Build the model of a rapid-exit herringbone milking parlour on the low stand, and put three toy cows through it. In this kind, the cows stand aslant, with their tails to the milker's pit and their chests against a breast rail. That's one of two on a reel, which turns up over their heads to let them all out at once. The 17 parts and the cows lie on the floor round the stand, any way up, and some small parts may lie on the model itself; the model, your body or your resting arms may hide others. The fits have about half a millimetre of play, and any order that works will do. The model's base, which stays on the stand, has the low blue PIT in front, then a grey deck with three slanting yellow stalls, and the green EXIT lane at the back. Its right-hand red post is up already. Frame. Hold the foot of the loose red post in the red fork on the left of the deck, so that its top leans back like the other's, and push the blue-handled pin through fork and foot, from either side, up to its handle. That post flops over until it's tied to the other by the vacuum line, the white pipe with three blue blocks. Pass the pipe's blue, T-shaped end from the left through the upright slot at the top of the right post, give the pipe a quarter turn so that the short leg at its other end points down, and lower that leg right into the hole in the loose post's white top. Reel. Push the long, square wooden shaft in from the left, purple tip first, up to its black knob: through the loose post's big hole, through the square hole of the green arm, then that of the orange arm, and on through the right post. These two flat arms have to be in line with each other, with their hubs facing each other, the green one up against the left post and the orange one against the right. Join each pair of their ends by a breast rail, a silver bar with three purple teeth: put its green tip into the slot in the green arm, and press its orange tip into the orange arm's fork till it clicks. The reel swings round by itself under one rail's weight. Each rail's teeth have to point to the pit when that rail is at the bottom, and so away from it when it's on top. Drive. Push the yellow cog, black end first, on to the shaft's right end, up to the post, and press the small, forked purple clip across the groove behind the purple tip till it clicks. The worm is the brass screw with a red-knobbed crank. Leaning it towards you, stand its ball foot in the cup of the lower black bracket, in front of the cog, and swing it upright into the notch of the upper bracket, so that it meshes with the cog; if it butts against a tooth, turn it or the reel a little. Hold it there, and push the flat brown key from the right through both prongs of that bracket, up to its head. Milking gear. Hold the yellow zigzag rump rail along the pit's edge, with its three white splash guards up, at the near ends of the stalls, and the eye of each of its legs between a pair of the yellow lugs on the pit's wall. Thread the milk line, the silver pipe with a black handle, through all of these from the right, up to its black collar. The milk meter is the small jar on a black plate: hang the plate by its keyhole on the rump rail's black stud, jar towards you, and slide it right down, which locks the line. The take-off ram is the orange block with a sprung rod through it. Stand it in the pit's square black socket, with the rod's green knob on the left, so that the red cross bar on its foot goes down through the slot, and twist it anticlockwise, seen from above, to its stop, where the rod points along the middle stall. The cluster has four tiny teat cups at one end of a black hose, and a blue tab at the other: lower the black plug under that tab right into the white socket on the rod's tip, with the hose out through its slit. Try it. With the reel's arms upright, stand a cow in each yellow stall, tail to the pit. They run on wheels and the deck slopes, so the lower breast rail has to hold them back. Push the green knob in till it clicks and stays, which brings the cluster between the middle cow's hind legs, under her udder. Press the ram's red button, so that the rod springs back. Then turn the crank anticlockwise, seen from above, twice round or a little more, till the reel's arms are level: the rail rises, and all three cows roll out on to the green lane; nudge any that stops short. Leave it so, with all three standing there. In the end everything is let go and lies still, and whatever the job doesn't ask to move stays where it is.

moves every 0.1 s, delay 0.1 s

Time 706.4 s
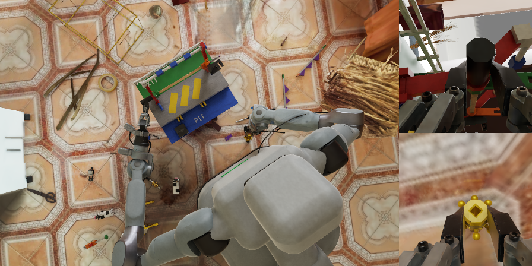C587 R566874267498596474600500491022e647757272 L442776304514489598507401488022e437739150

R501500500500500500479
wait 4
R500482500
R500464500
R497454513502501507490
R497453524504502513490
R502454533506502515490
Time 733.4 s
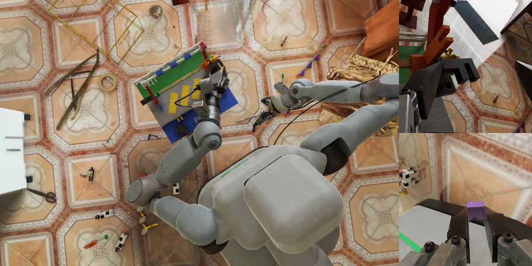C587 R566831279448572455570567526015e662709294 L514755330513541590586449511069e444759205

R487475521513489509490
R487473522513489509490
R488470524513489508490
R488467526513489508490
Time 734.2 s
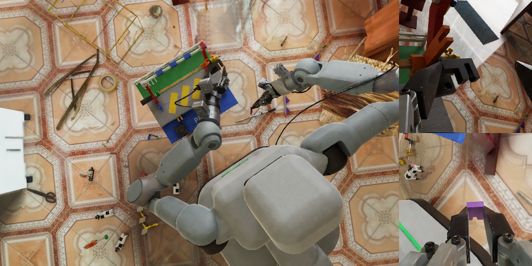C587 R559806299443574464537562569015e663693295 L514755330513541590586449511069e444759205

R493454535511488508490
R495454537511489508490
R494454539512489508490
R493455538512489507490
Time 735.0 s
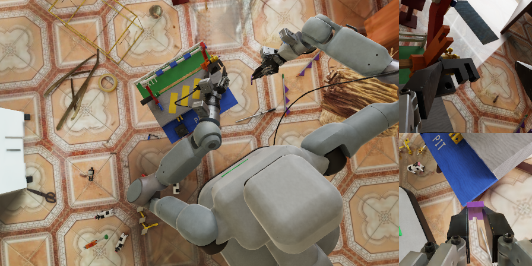C587 R552772326441573465494539592015e662696296 L514755330513541590586449511069e444759205

R473476529509489508490
R473480526509490507490
R471486522508490507490
R470490520508490506490
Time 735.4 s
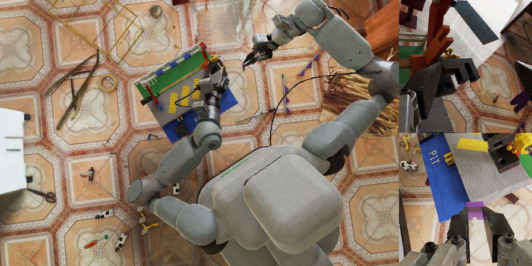C587 R542763337439572465475524594015e653716303 L514755330513541590586449511069e444759205

R469494518507490506490e471510524
R470496516507490506490e473502523
R482500511504495502490
R485501508503496501490
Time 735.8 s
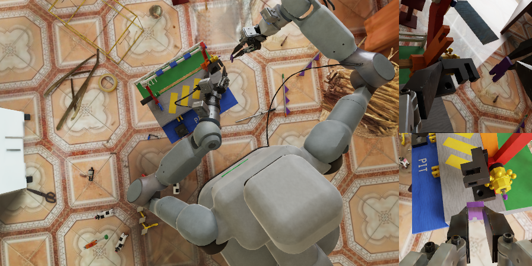C587 R530761343439570464460511591015e642721312 L514755330513541590586449511069e444759205

R483502508504495502490
R482501506503495503490e487494512
R487502505502496502490e492488510
R492503507503497500490
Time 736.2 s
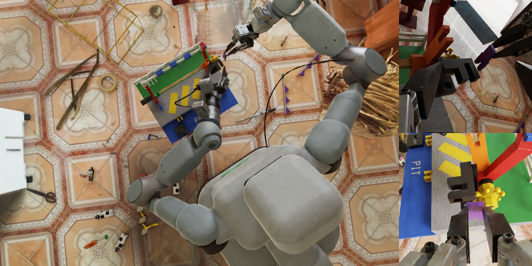C587 R523762346439570463453505588015e637721316 L514755330513541590586449511069e444759205

R492503504
R492502502501498501490
R493502503501498501490e496491505
R493502503501498501490e496489506
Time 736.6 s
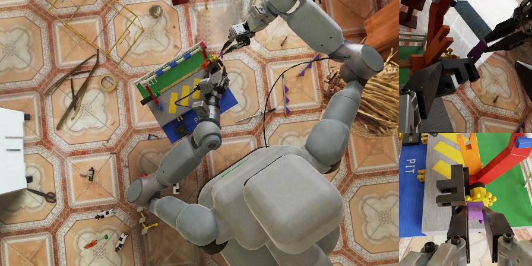C587 R520762347439570463451503587015e634720318 L514755330513541590586449511069e444759205

R495502504502498500490
R495502503
R497501501
Re500495501
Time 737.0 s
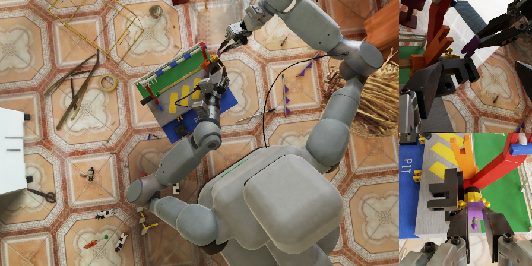C587 R518763348439570463449501586015e632718320 L514755330513541590586449511070e444759205

Re501495501
hold
hold
hold
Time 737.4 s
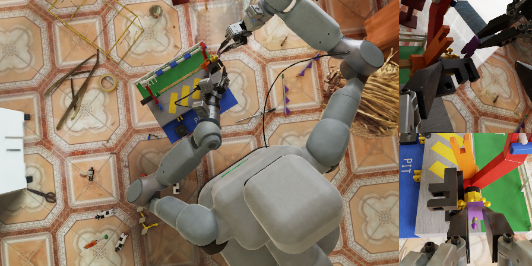C587 R518763348439570463449501586015e632717320 L514755330513541590586449511070e444759205

hold
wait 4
R500503500
R500506500
R500508499
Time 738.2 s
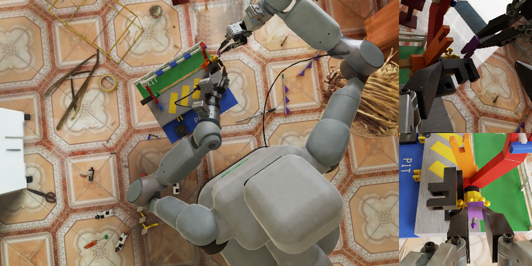C587 R518763348439570463449501586015e632717320 L514755330513541590586449511070e444759205

R500507499
R500506499e502492501
R500505499e502490501
R502505501
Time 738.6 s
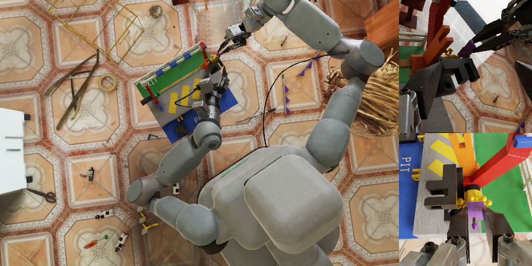C587 R517766348439570463449501586015e633716320 L514755330513541590586449511070e444759205

R501503501
R500501501
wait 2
R500503500
R500506500
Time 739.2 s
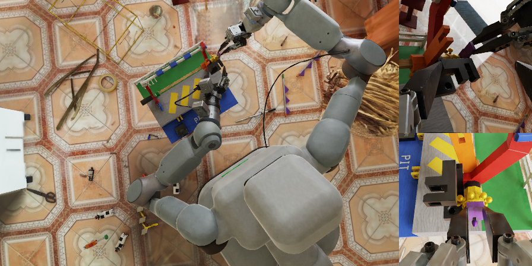C587 R518767348439570463449501586015e633715320 L514755330513541590586449511070e444759205

R500507499
R500506500
R500505500
R501506500e501493501
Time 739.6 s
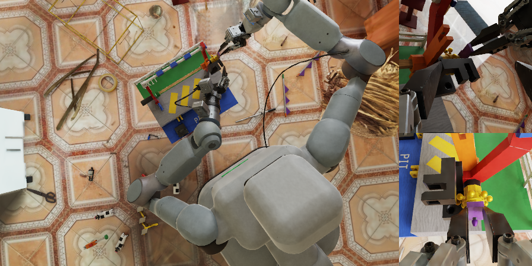C587 R518768348439570463448501586015e633715320 L514755330513541590586449511070e444759205

R501505500e501492501
R502502501
hold
hold
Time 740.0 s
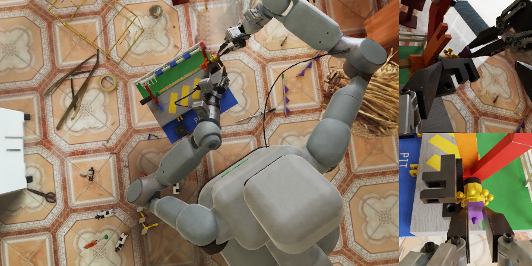C587 R518769348439570463448501586015e633714321 L514755330513541590586449511070e444759205

hold
R501501501500501499514
R501501501500501499509
R500501500500500500507
hold
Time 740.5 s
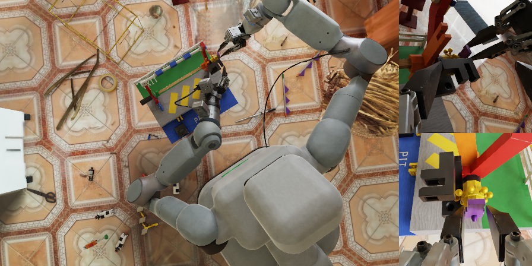C587 R518770348439571463449501586023e633713321 L514755330513541590586449511070e444759205

hold
hold
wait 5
R511486507500500500533
R522473513500500501533
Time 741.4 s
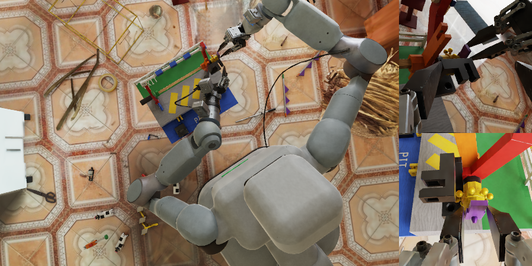C587 R518769348440570462448502586028e634713320 L514755330513541590586449511070e444759205

R525486511500506500523
R524508500499511497507
R524523488498511496500
R523525486498511496500
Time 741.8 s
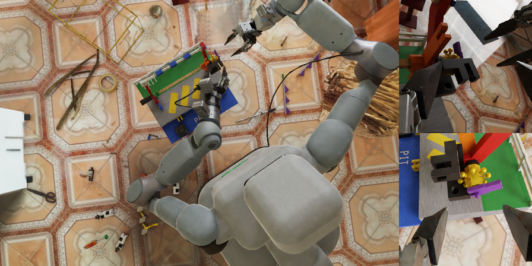C587 R528766351437571469458503591056e642710315 L514755330513541590586449511070e444759205

R524526485498512495500
R524525485498512496500
R524526485497512496500
R524527485497512495500
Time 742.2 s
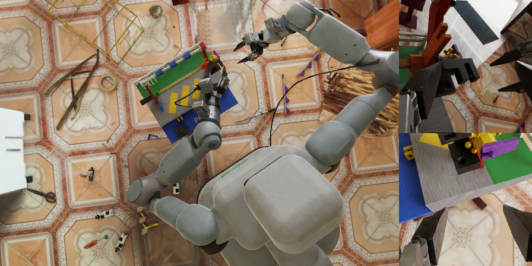C587 R537776346435573479477507597056e653705306 L514755330513541590586449511070e444759205

R524526485498512495500
R524525484498512496500
R524526484497512496500
R524526484497512496500
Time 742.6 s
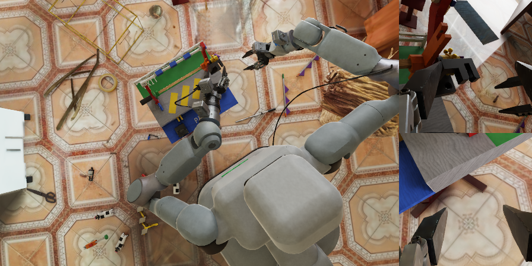C587 R546786342436576489497511599056e660698298 L514755330513541590586449511070e444759205

R524526485497512496500
R524525485497512496500
R524525485497512496500
R524525485498512496500
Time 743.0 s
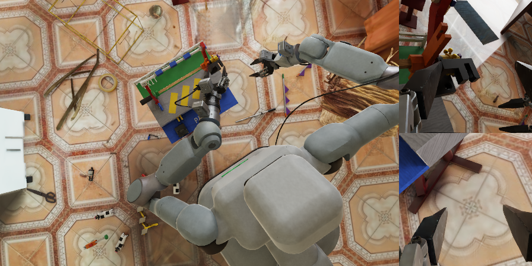C587 R556796338439579499516514598056e664692293 L514755330513541590586449511070e444759205

R524525485498512496500
R524525484497512496500
R524525485497512496500
R524525485497512496500
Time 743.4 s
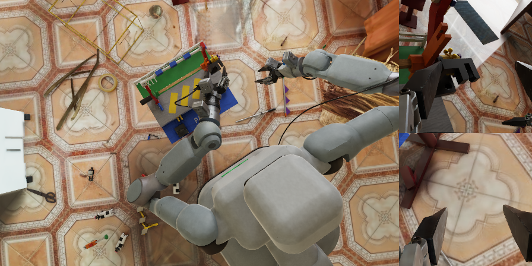C587 R565806333444583507535515592056e666687290 L514755330513541590586449511070e444759205

R523524485497513496500
R524524486497513496500
R524524485497512496500
R524525486498512496500
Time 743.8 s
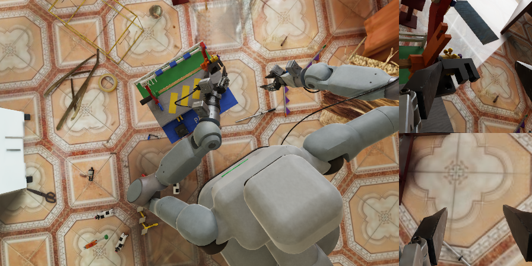C587 R575816329451586515553516583056e666686289 L514755330513541590586449511070e444759205

R524525486498513496500
R523525485497513496500
R522524485497512497500
R523524485497512497500
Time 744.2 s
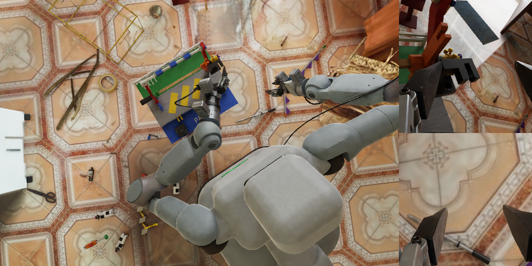C587 R584826325459589521569515571056e665686290 L514755330513541590586449511070e444759205

R525525486497513496500
R525525487497513496500
R524525487498513496500
R525525488498513496500
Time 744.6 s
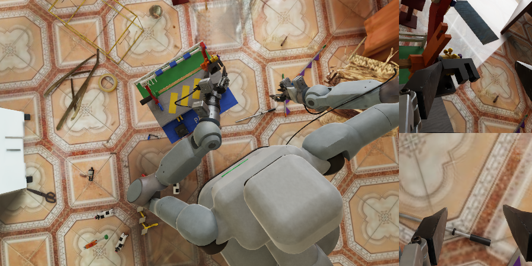C587 R594835320468591525582513555056e664690292 L514755330513541590586449511070e444759205

R525525486497512496500
R526525488498512495500
R525525488498513496500
R524524487497513496500
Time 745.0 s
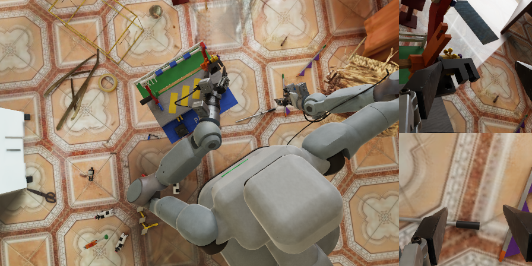C587 R603845315478594527592510538056e663695295 L514755330513541590586449511070e444759205

R526524488497513496500
R524523490498512496500
R517515493499507497500
R513512494499506498500
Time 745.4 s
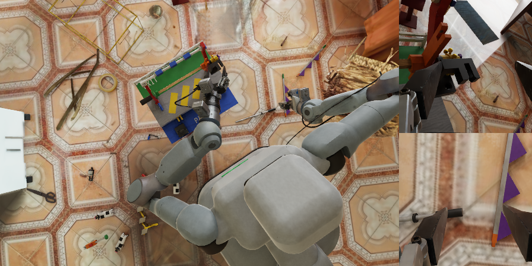C587 R612854311488596527598507521056e661702298 L514755330513541590586449511070e444759205

R515513494499507498500
R514513493499506497500e501511497
R512510495499505498500e502509496
R508508497500504499500
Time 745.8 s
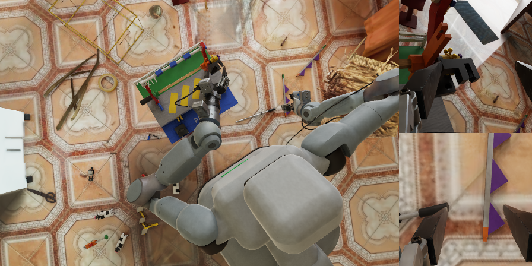C587 R616859309493596526599504512056e661705298 L514755330513541590586449511070e444759205

R508506499500504499500
R506506498500503499500
R505505499500503499500
R506505498499503499500
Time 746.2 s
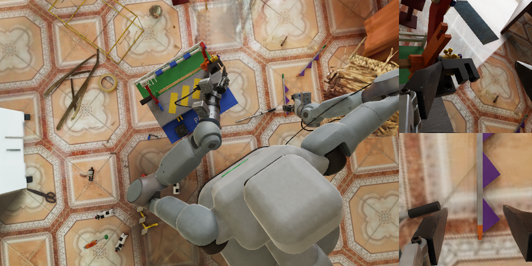C587 R619862307495596526600503507056e660708297 L514755330513541590586449511070e444759205

R506505499500503499500
R504504499
R502502499
R503500500
